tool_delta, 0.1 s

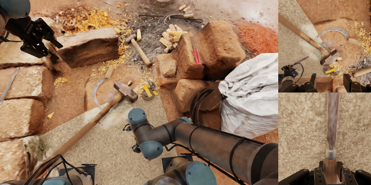R 95 804 55, 22 91 -35, 84 0 54, 30. L -282 396 365, 46 89 1, -2 0 100, 56. Camera 844, 6 89 46, 100 -7 0

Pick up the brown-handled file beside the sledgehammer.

R500500500500500500470 L500500500500500500501
